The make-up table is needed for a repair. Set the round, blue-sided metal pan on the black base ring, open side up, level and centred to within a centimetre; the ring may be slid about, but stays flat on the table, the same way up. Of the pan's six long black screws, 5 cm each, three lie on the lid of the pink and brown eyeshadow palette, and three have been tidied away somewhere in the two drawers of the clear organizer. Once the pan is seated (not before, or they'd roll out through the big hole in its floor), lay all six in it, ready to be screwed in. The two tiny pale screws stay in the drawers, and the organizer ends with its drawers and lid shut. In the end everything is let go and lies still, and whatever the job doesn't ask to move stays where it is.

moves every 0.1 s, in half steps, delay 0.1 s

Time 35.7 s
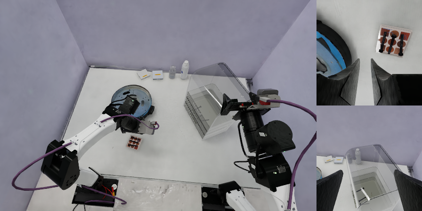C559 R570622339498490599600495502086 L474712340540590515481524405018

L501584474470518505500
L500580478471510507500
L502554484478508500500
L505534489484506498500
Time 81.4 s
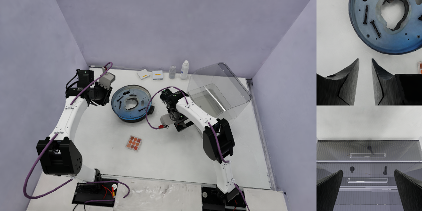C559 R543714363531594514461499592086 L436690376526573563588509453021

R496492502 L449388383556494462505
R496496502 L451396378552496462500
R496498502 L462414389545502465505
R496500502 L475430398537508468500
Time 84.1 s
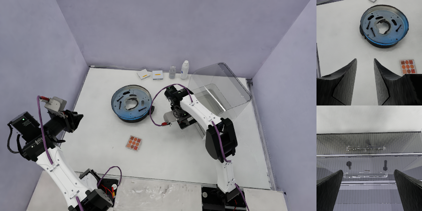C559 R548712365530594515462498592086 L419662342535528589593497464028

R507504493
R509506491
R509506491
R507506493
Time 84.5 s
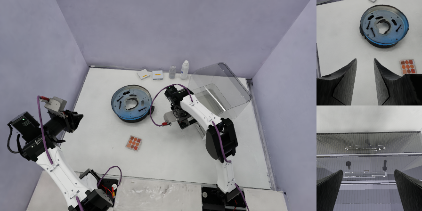C559 R548712365530594515461498592086 L419662342535528589593497464028

R506502497
R504502500
R504502500
R504502500
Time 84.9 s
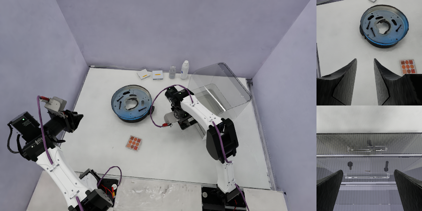C559 R548712365530594515460498592086 L419662342535528589593497464028

hold
hold
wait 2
R504500500502500498474
R502500500502500498474
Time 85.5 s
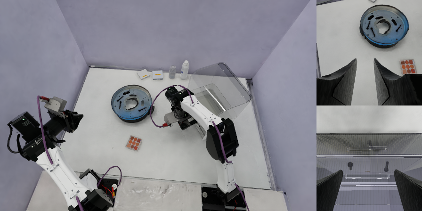C559 R548713365530594514460498592086 L419662342535528589593497464028

R502498502502500498482
R502498502502502498487
R502498502502500498487
R502498502502500498487
R487498495
R475498489
R443496476500502502490
R414496463501502506490
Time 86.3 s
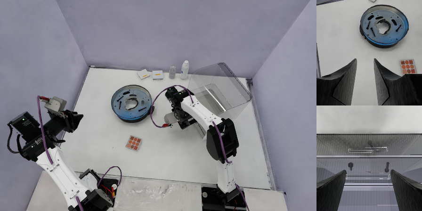C559 R548713364530594514460499592074 L419662342535528589593497464028

R385494454497504512490
R372494451496504517490
R370492453492506523490
R372494453493506525490
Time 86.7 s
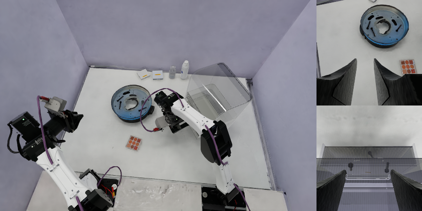C559 R534712358527595513459499591074 L419662342535528589593497464028

R374496453491506525490
R376498453491504525490
R397498460492504523490
R418500468494504519490
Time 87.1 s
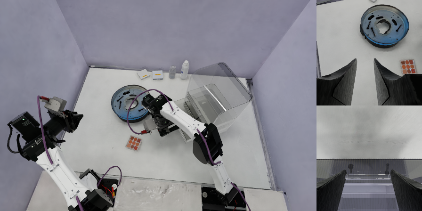C559 R521712353520597510460499591074 L419662342535528589593497465028

R443500478495504515490
R458498486497504512490
R467498491497504510514
R469498493499504510513
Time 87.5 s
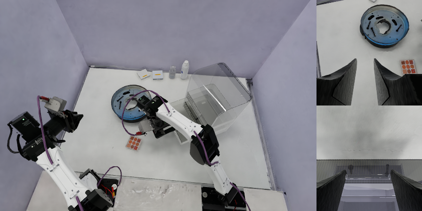C559 R514712350516598509460498591075 L419662342535528589593498465028

R469498493499504508512
R475508489495502507500
R479510488494500505500
R487516487492500501500
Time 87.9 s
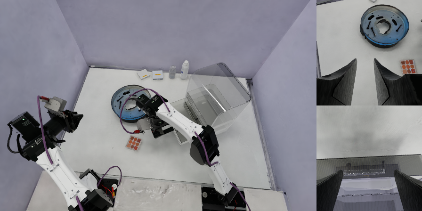C559 R512709351512599511462494592086 L419662342535528589593497465028

R495518490492500497500
R495496494500500502500
R496470496507500505500
R498432498504498520483
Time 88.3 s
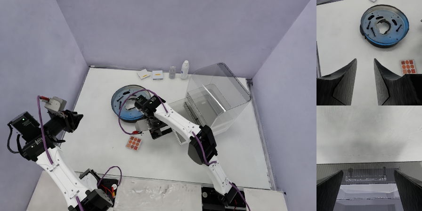C559 R510711349512599509462497592086 L419662342535528589593497465028

R500400502497496532483
R519392526499494548471
R541396548502492558482
R572424573503490564467
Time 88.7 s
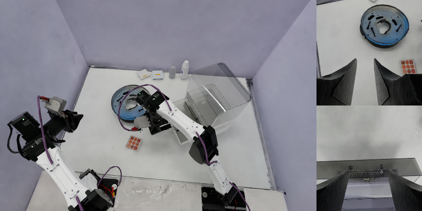C559 R509705350499600505463495593059 L419662342535528589593497465028

R580452592505488570478
R551494583504484560478
R521522568501482548492
R486546538497480528494
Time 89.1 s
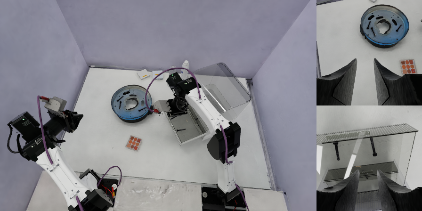C559 R526700362474596503470488595027 L419662342535528589593497465028

R463568514490482515500
R468580505486486505500
R476576504486490501500
R484542504494492503500
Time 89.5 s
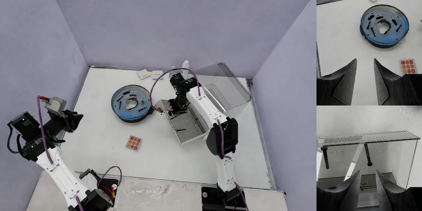C559 R524709365468595496466493594024 L419662342535528589593497465028

R488514505501494506500
R488498505505494508500
R488496505505494508500
R490496505505494508500
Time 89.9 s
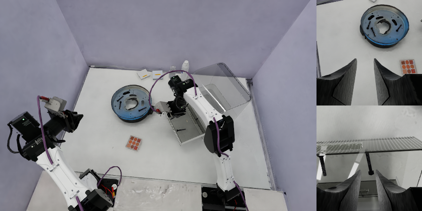C559 R523713365469595492465496594024 L419662342535528589593497465028

R490496505505494506500
R492496505505496506500
R496496502
hold
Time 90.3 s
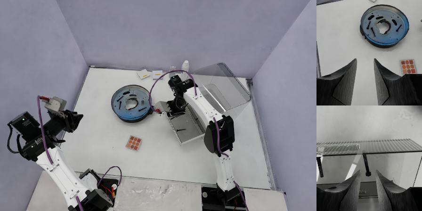C559 R522713366467594493463494593024 L419662342535528589593497465028

R502496498
R502492498
R502492498
R502490500
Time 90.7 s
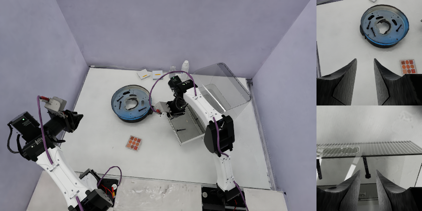C559 R522714365466594493463494593024 L419662342535528589593497465028

R502490500
R500488500
R500490500
R502492500
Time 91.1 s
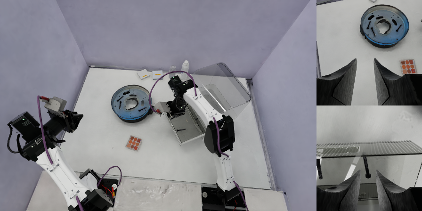C559 R522714365466594493463494593024 L419662342535528589593497465028

hold
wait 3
R500508498
R498514496496500498500
R498516496
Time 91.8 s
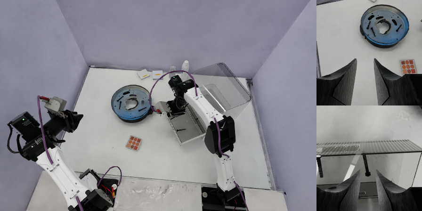C559 R522713365466594494463493593024 L419662342535528589593497465028

R498518496496500496500
R498524496496500496500
R498528496494500497500
R500534496491500495500
R500538498491500495500
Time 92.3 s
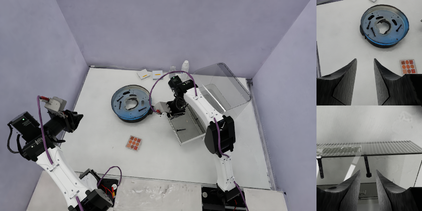C559 R522713365466594493463493592024 L419662342535528589593497465028

R500540498491500495500
R500546496489500495500
R500550496489500493500
R502556496487500493500
R504562496485500492500
R503566494485500492500
R503564494485500492500
